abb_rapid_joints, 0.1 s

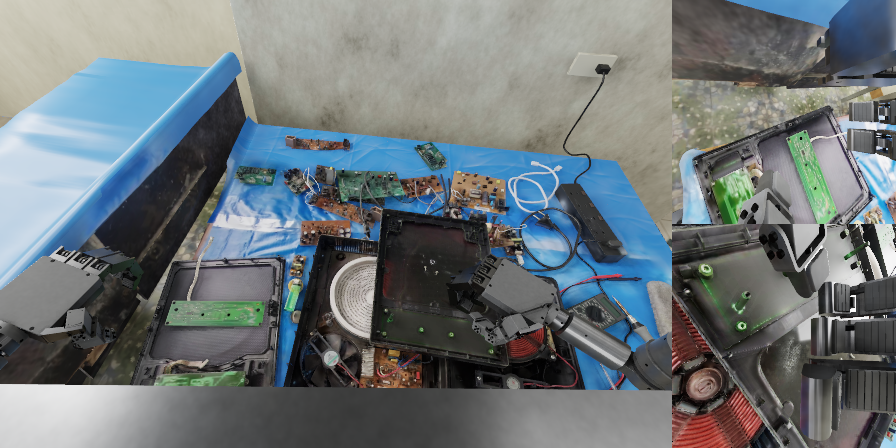R joints -115 79 -90 109 108 -47 82, 335 -264 119, -6 35 -93, -94 -33 -6, 0, tips -62 -84 119, -59 -90 114, -31 -92 92, -6 -90 64. L joints -136 -19 34 119 -103 72 -122, 296 415 215, -5 0 -100, 98 19 -5, 78, tips -58 69 138, -74 156 130, -52 182 130, -11 105 32. Torso joints 18. Base. Camera 59 0 762, 62 1 -78, 1 -100 -1
T_ROB_R: MoveAbsJ [-114.7,79.0,-90.5,108.8,108.0,-47.1,82.4], vmax, fine, tool0;
T_ROB_R: g_MoveTo 0.0;
T_ROB_R: Set_thumb [-61.6,-84.4,119.0];
T_ROB_R: Set_index [-58.5,-90.2,113.7];
T_ROB_R: Set_middle [-31.4,-91.7,91.9];
T_ROB_R: Set_ring [-5.6,-90.1,64.2];
T_ROB_L: MoveAbsJ [-135.7,-18.9,34.1,118.8,-102.5,71.7,-122.0], vmax, fine, tool0;
T_ROB_L: g_MoveTo 77.6;
T_ROB_L: Set_thumb [-58.4,69.1,138.0];
T_ROB_L: Set_index [-74.1,155.9,129.6];
T_ROB_L: Set_middle [-52.2,181.8,129.8];
T_ROB_L: Set_ring [-11.1,104.7,32.1];
Set_torso [17.7];
Set_base [0.0,0.0,0.0];

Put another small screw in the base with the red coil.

T_ROB_R: MoveAbsJ [-117.7,79.8,-88.7,110.9,108.6,-47.0,81.3], vmax, fine, tool0;
T_ROB_R: Set_thumb [-61.5,-84.4,119.0];
T_ROB_R: Set_index [-58.4,-90.0,113.4];
T_ROB_R: Set_ring [-5.6,-90.0,63.8];
T_ROB_L: g_MoveTo 78.2;
T_ROB_L: Set_thumb [-58.1,69.4,137.7];
T_ROB_L: Set_index [-73.8,155.3,129.5];
T_ROB_L: Set_middle [-51.9,181.2,129.9];
T_ROB_L: Set_ring [-11.0,104.7,32.3];
